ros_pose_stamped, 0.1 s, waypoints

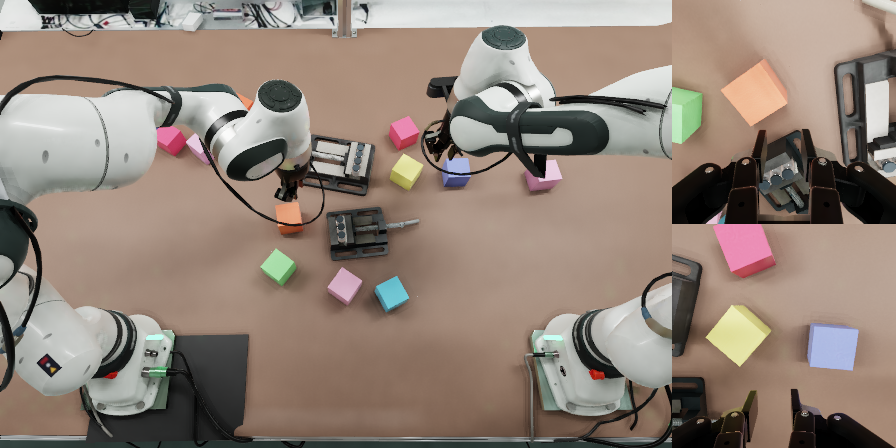R 422 -224 171, -4 5 -100, 12 -99 -5, 31. L 344 131 150, 2 3 -100, 92 -40 0, 32. Camera -85 24 1035, 36 1 -93, 0 -100 -1
right_pose: {position: {x: 0.4218, y: -0.2243, z: 0.1705}, orientation: {x: -0.998, y: -0.060, z: 0.019, w: 0.025}}
right_gripper: {position: 0.0309}
left_pose: {position: {x: 0.3441, y: 0.1307, z: 0.1503}, orientation: {x: -0.837, y: -0.546, z: -0.015, w: 0.009}}
left_gripper: {position: 0.0315}

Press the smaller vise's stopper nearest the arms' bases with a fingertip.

right_pose: {position: {x: 0.4219, y: -0.2239, z: 0.1702}, orientation: {x: -0.998, y: -0.056, z: 0.017, w: 0.024}}
right_gripper: {position: 0.0313}
left_pose: {position: {x: 0.3409, y: 0.1520, z: 0.1698}, orientation: {x: -0.840, y: -0.543, z: -0.002, w: 0.001}}
left_gripper: {position: 0.0312}
